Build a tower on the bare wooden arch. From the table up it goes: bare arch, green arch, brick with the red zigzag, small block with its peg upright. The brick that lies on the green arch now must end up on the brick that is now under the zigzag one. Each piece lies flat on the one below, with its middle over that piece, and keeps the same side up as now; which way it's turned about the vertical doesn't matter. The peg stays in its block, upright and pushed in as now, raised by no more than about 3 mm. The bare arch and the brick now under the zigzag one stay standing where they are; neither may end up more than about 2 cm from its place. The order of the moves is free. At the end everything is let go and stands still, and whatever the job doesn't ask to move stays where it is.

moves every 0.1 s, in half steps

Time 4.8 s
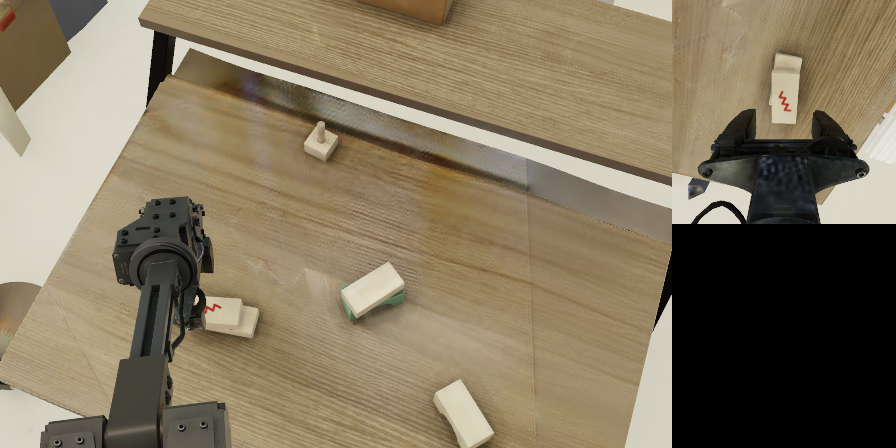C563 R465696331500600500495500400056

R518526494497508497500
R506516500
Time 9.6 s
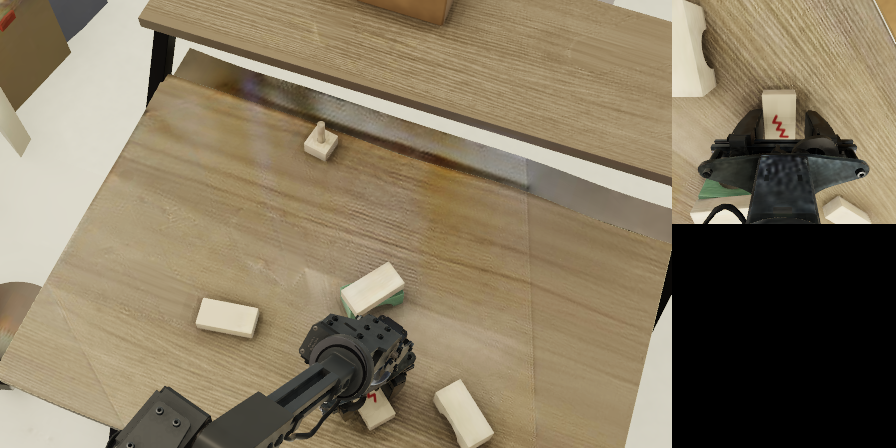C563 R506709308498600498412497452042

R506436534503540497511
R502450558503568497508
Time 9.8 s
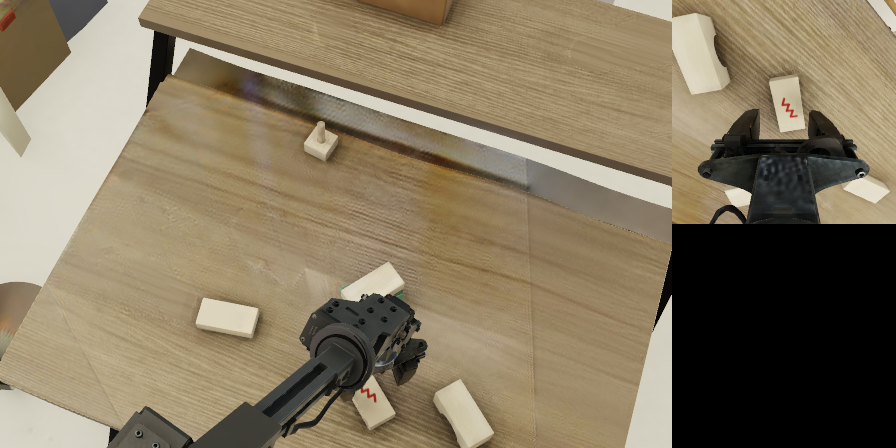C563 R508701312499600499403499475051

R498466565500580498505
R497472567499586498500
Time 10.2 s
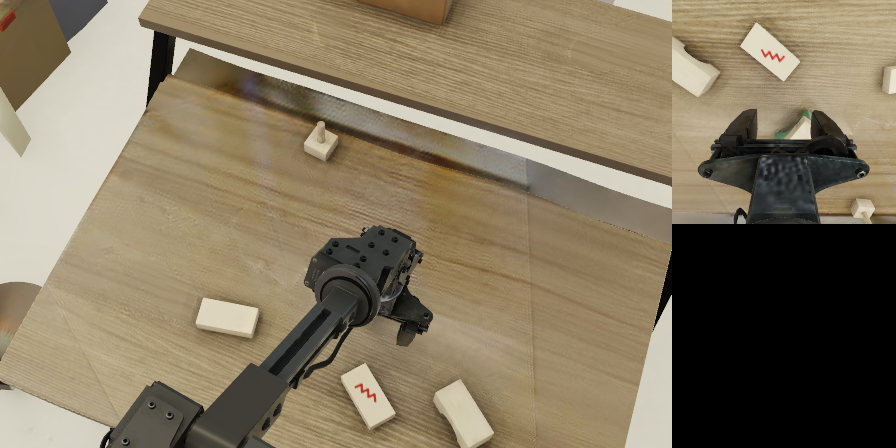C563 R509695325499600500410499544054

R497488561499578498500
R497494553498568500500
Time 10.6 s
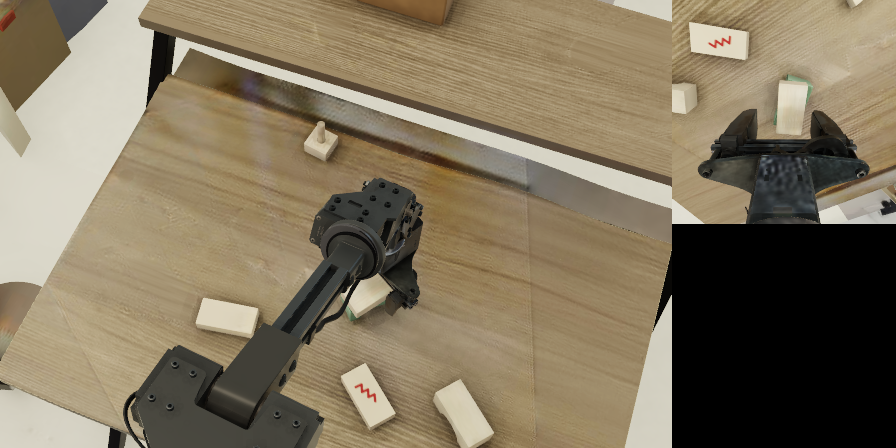C563 R509694333500600500439500579054

R497516514500516500500
R495526503
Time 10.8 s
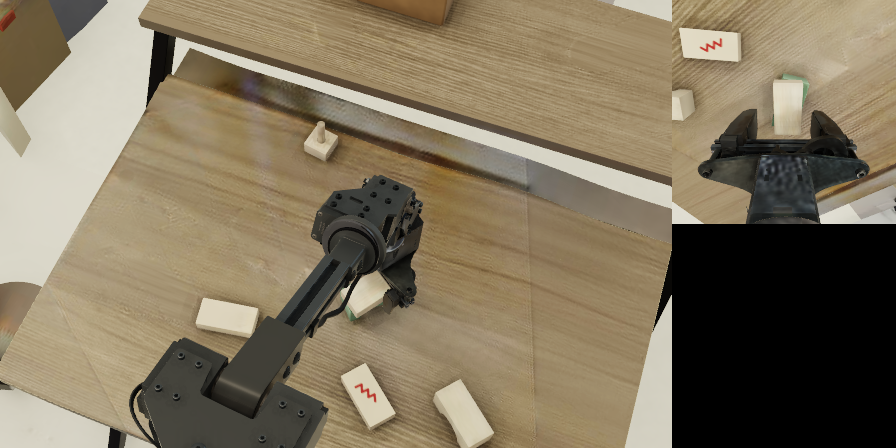C563 R509696335500600500445500583054

R494518500
R496506501
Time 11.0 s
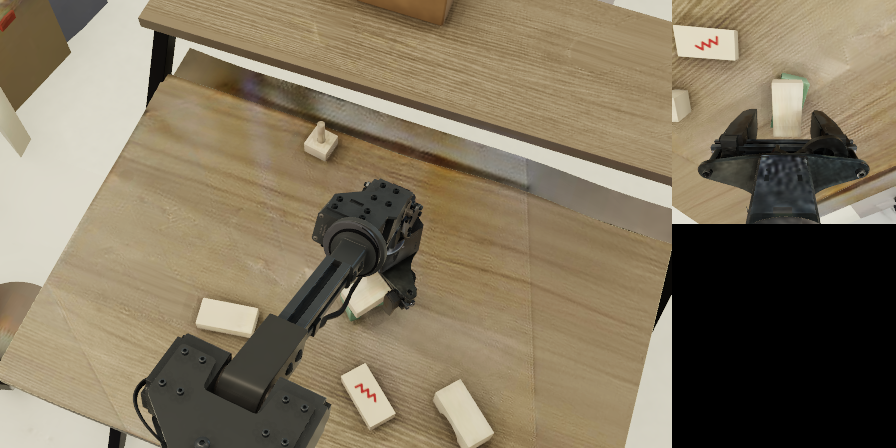C563 R509697335500600500445500583054

R496500501
R495500503
R495500503
R495500503
R495500503
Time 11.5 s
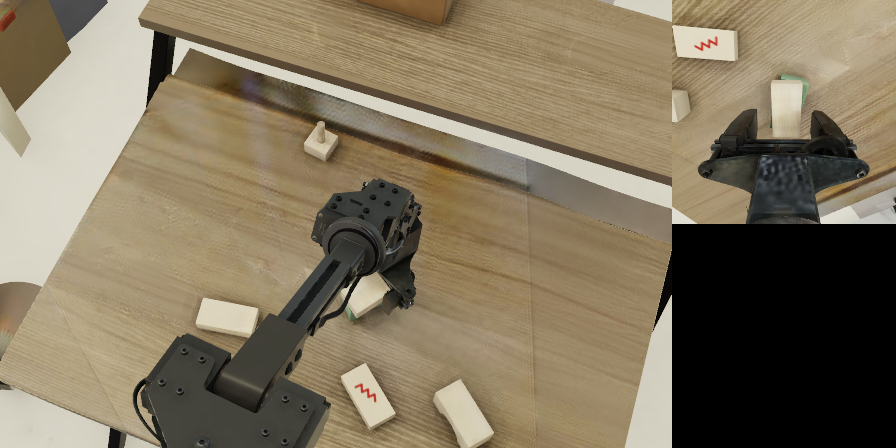C563 R509697335500600500444500583054

hold
hold
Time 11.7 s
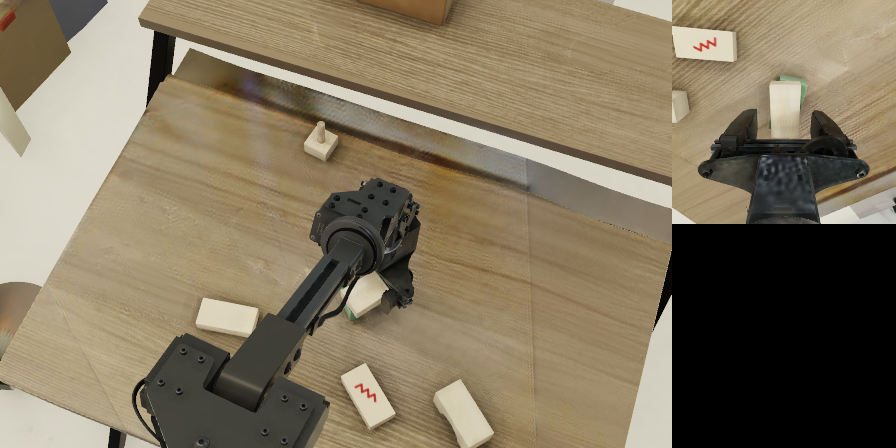C563 R509697335500600500444500583054

hold
hold
R498514500
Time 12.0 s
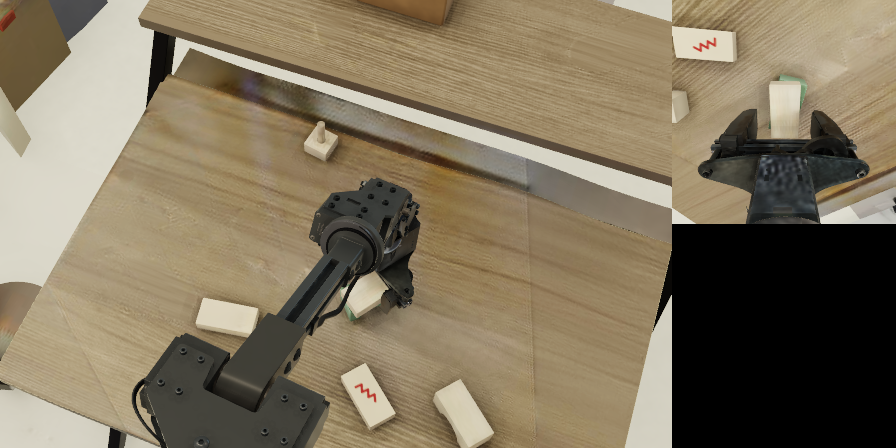C563 R509698335500600500444500583054

R495526503
R496530499
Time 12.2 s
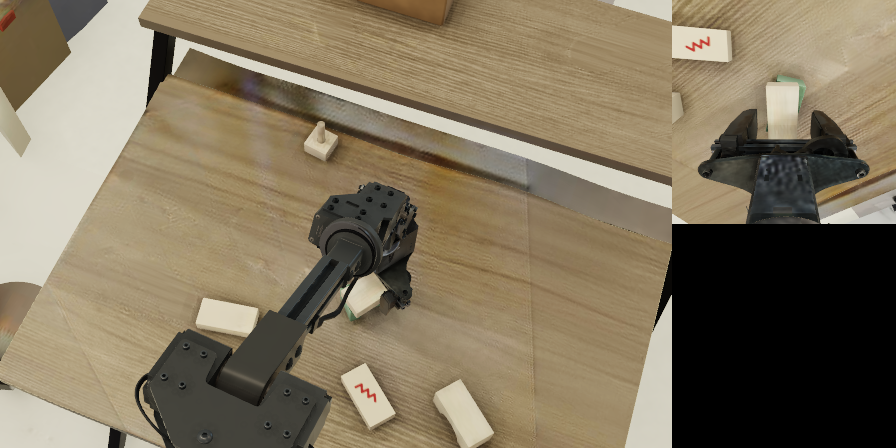C563 R508700336500600500444500583054

R496526499
R499516498500500500462
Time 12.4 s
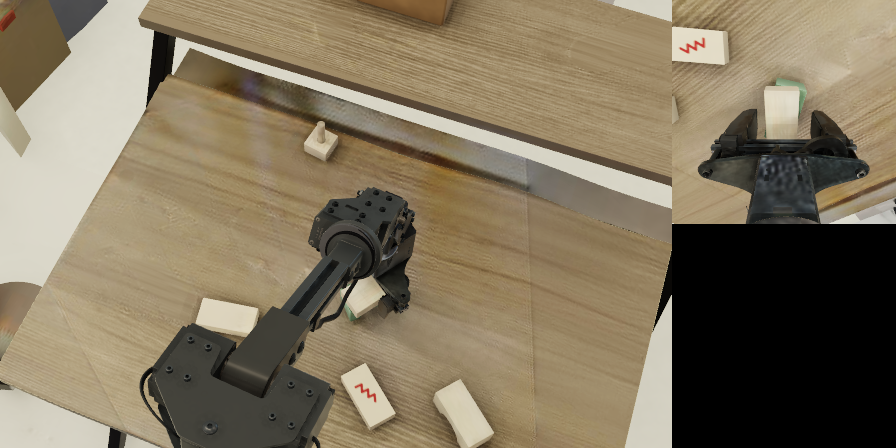C563 R508702336500600500444500583047

R499506498500500500462
R499500498500500500476
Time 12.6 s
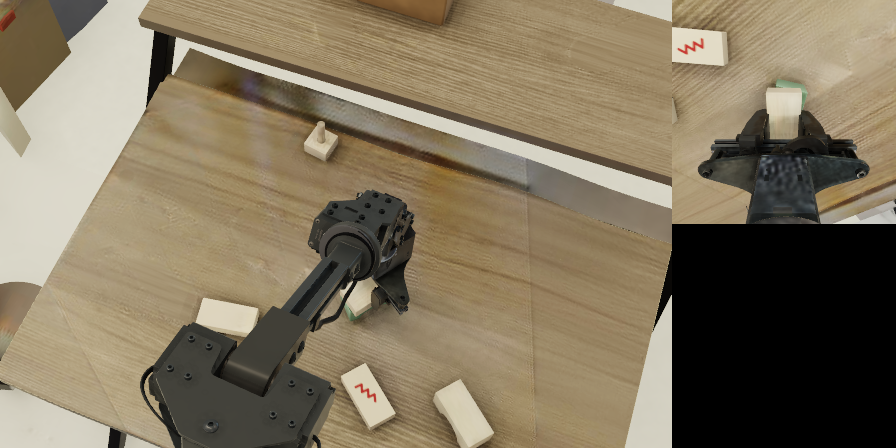C563 R508703336500600500444500583029

R500500498500500500487
R500500500500500500488
R500500500500500500488
R494472500502504500490
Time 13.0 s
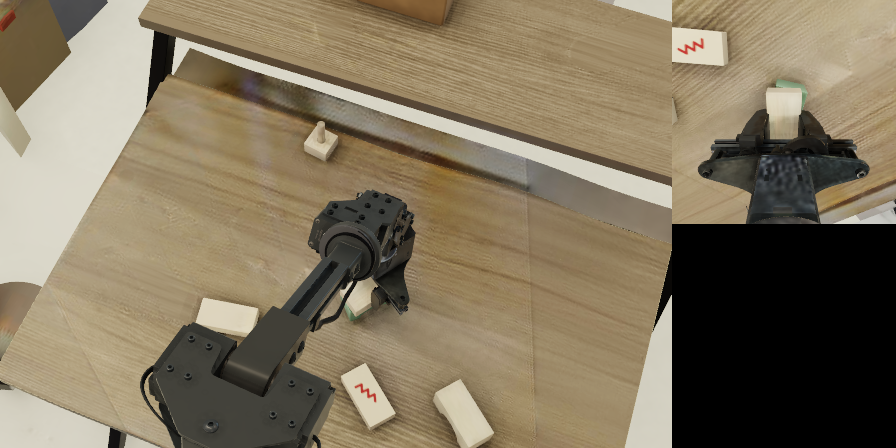C563 R508703336500600500444500583029

R490446506504506499490
R455460499504524499490
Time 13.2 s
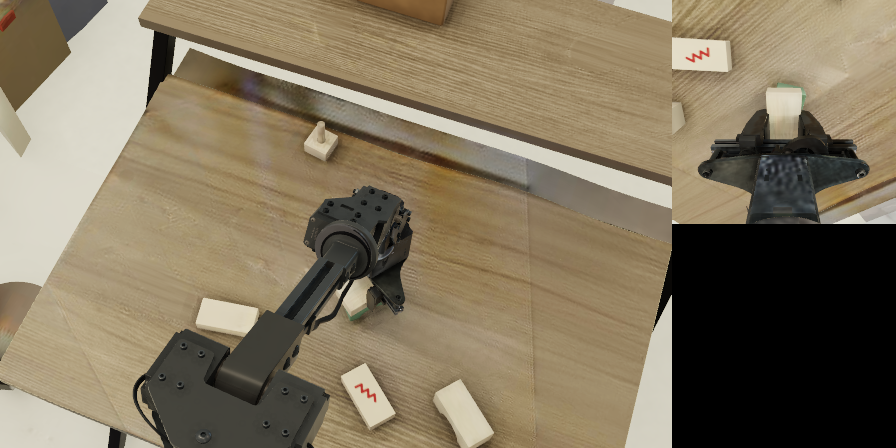C563 R506699335500600500451500587029

R423484493507544498490
R393498489504550501490
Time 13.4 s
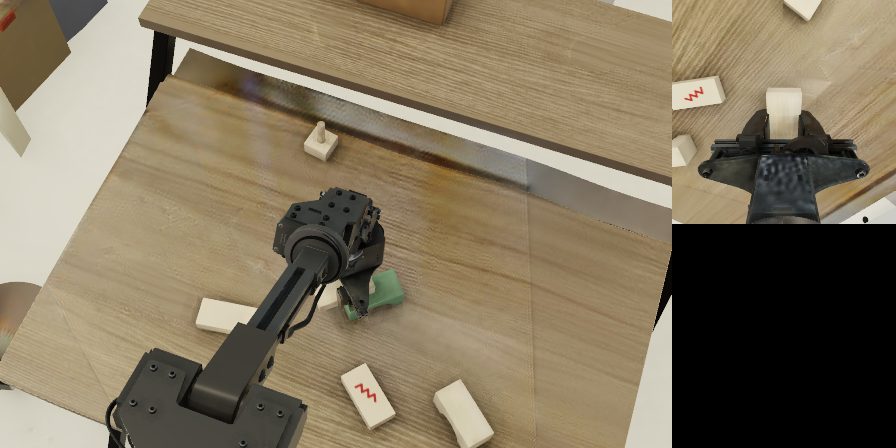C563 R498699334500600501470499595029

R379502490501554502490
R387500492504548501490
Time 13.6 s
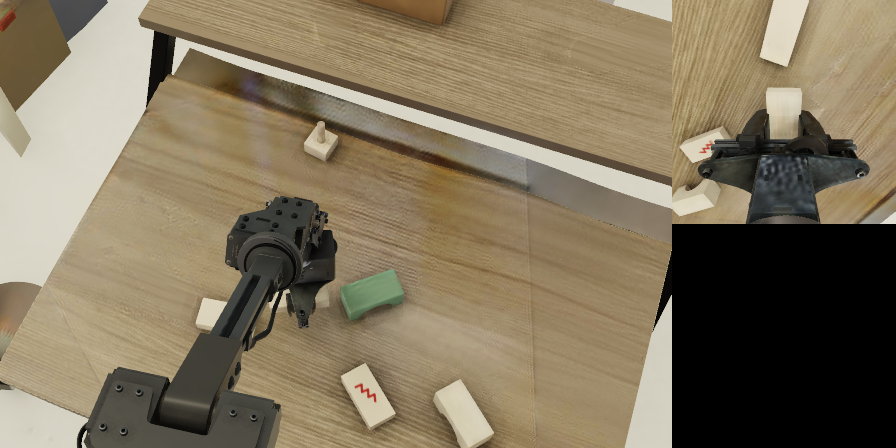C563 R486700332500600500493500600029

R399502493504540499490
R423504495504528501490
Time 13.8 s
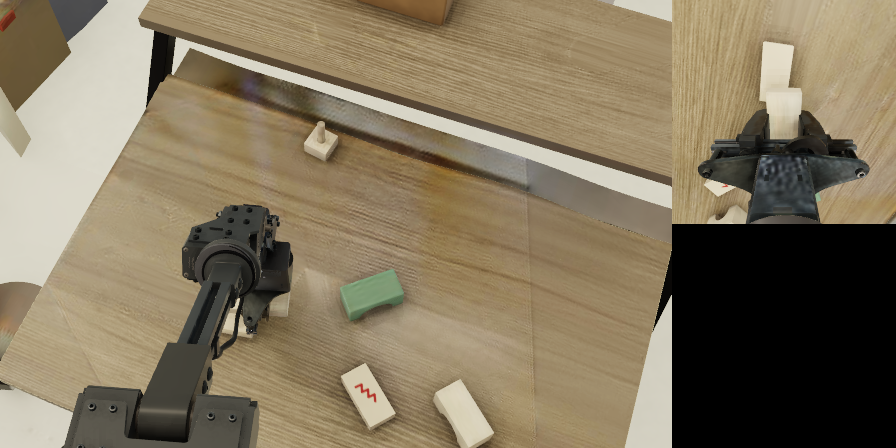C563 R477701332500600501509499600029

R441504495504518501490
R462512494500514500490
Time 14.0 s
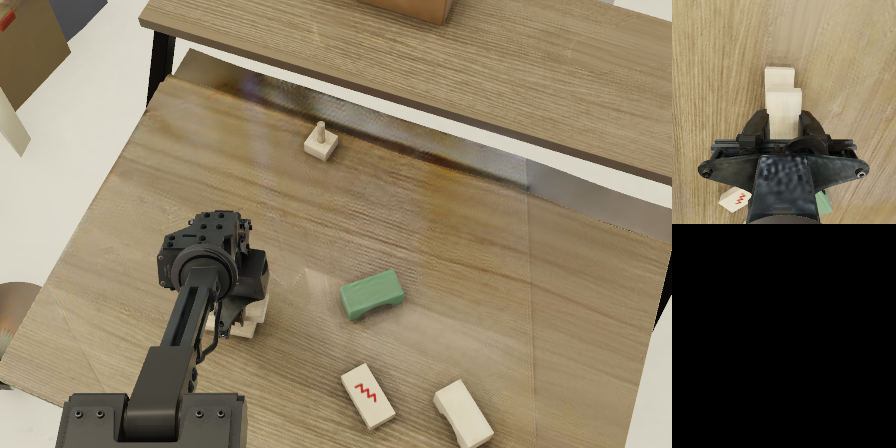C563 R473701331500600501516499599029

R470520495496510499490
R486520497496506499490
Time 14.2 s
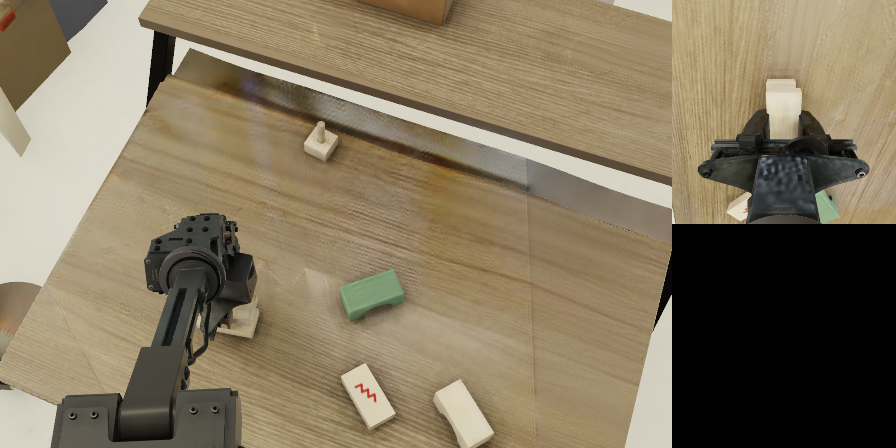C563 R470703331500600501521499598029

R498520500
R502512500
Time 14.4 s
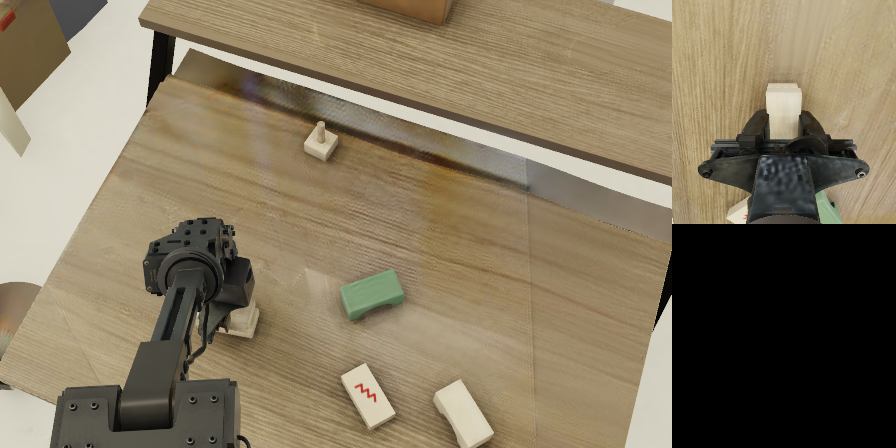C563 R470705331500600500521500598029

R502504500
hold
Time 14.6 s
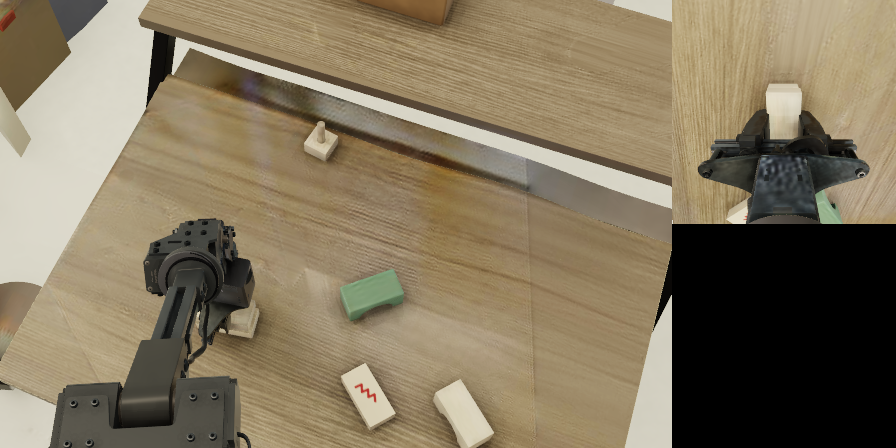C563 R470705331500600500521500598029

hold
R500506500501500502490
R498512500501502504490
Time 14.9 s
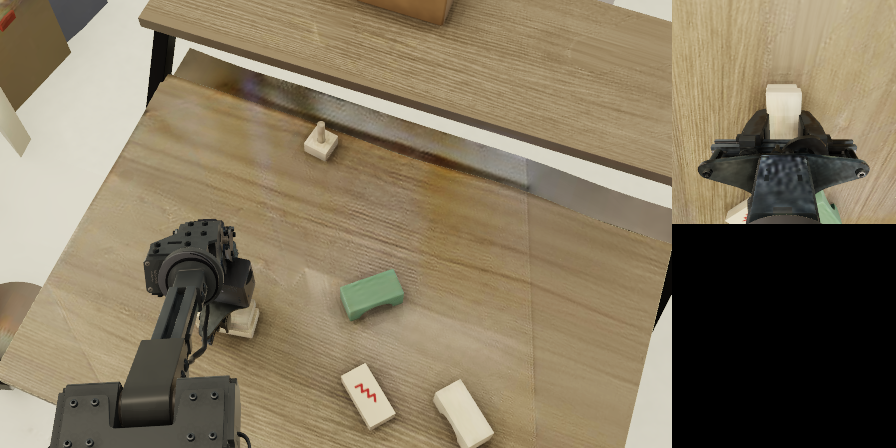C563 R470705331500600501521499598029

R498510500499502504514
R500504500498502501512
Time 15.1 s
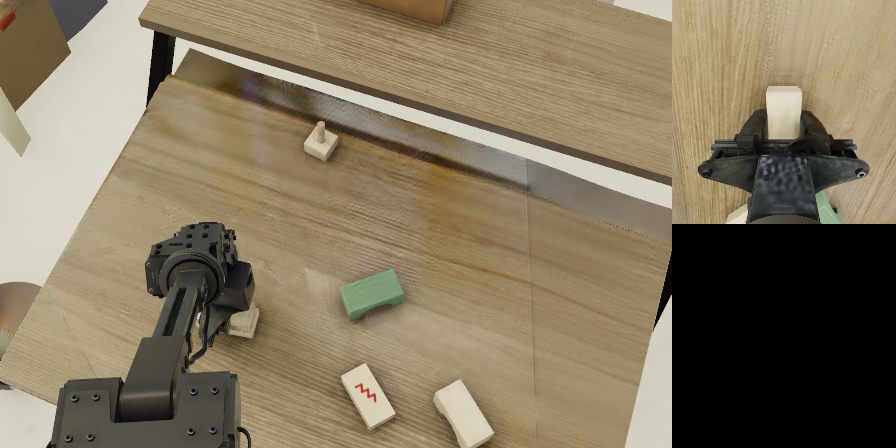C563 R469706330499600501521500598036

R500500500500502500507
hold
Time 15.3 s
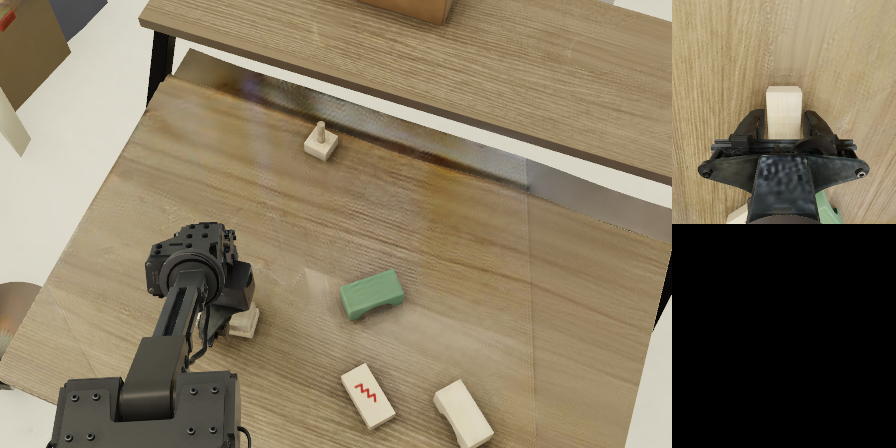C563 R469706330499600500521500598040

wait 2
R505468505502498500507
R510436511504496501507
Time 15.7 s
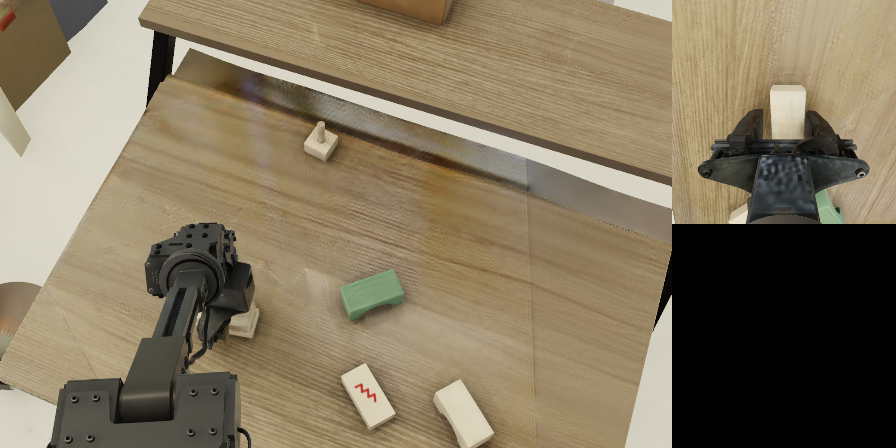C563 R469706330499600499521502598042

R544438513506484501511
R575446521508470500508
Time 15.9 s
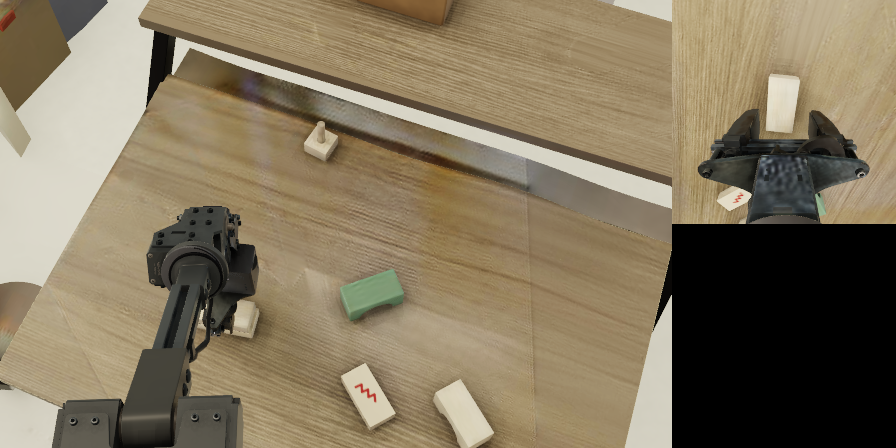C563 R473699331499600500508500600051

R611474516502470499500
R630492515500464500500
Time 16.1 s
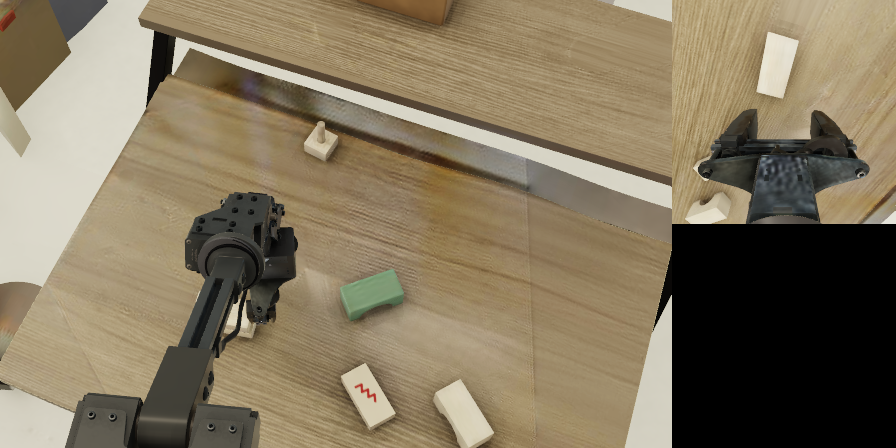C563 R480697333499600501496499600053

R629498512498468500500
R619504510498474500500
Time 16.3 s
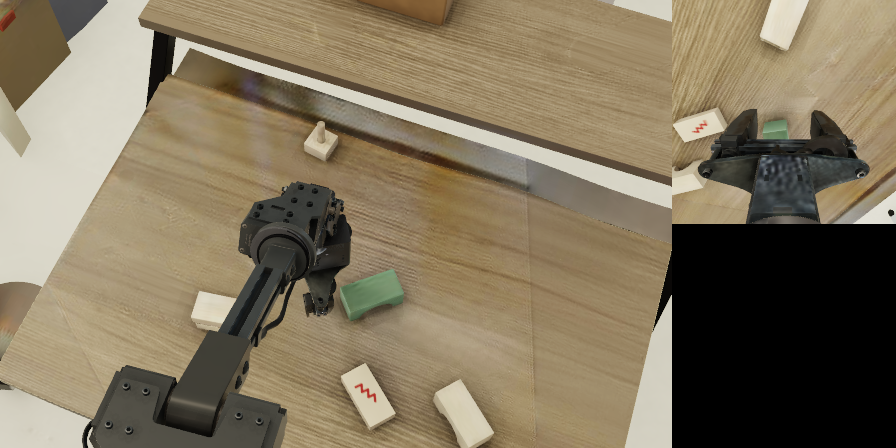C563 R495696335499600501477499597053

R591506507500480500500
R569506503500488502500
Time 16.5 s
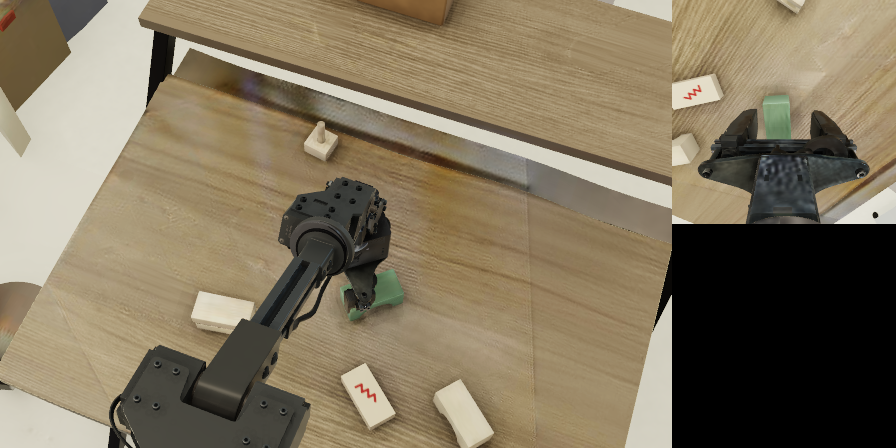C563 R503697336499600501469499595053

R548510506500490500500
R539510510505494497500
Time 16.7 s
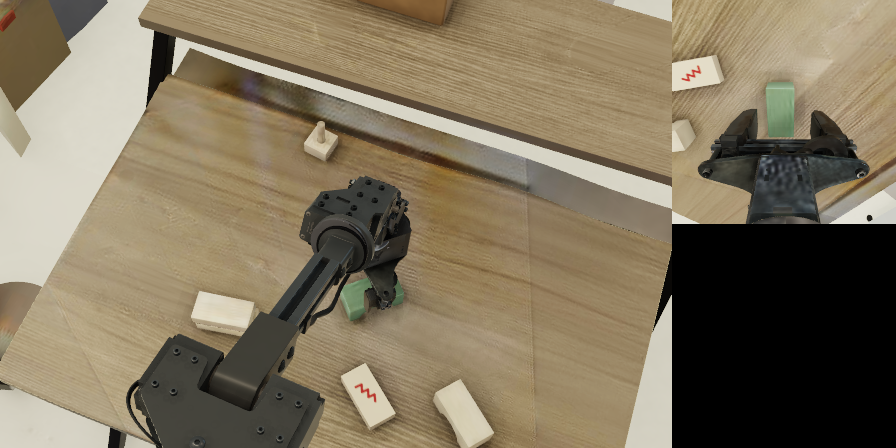C563 R507698336499600500465499594053

R518518501500496498500
R504526491496500501500
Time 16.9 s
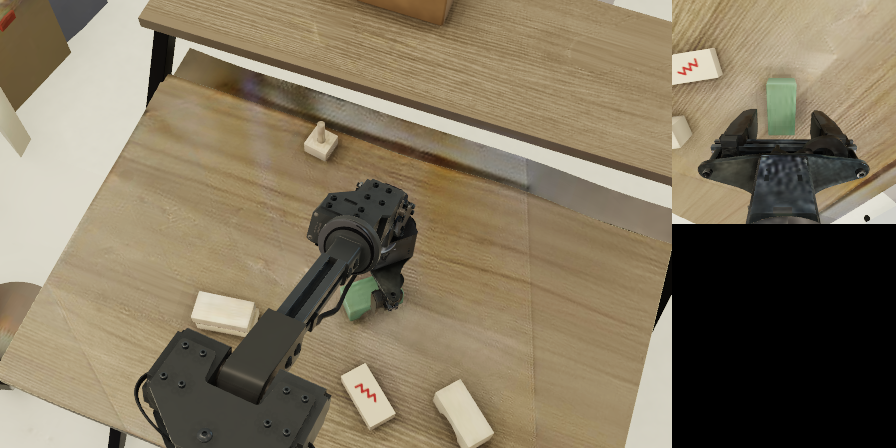C563 R508700337499600501465499594053

R502518492
R503506497
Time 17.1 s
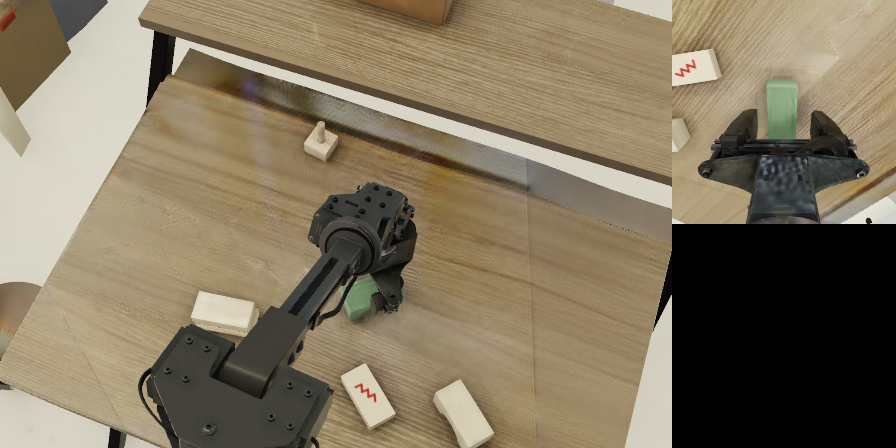C563 R508701336499600500465500594053

hold
R504502499
R504502499
R502500499
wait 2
R504516499
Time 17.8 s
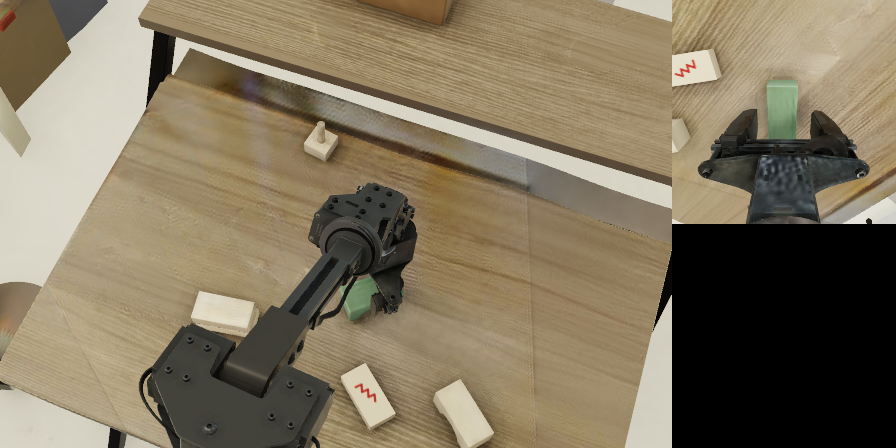C563 R508701336499600500465499593053

R507532498502500499500
R504536493
